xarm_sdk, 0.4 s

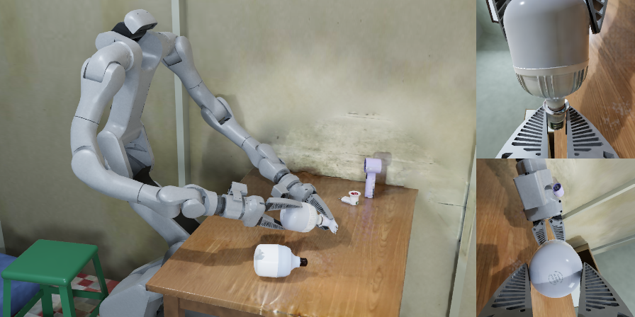R 582 -125 113, 76 58 -29, 46 -17 87, 97. L 684 -49 73, 75 -61 -26, -30 3 -95, 35. Camera 961 -1668 885, -32 88 -34, 94 34 0
right.set_servo_cartesian([582.2, -125.2, 113.2, 108.6, -23.4, 119.9])
right.set_gripper_position(689)
left.set_servo_cartesian([683.9, -48.6, 73.4, -105.0, -9.0, -126.9])
left.set_gripper_position(249)

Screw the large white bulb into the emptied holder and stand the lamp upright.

right.set_servo_cartesian([582.4, -124.1, 111.8, 117.8, -51.5, 104.8])
right.set_gripper_position(581)
left.set_servo_cartesian([681.3, -52.9, 74.5, -104.8, -9.3, -127.6])
left.set_gripper_position(0)
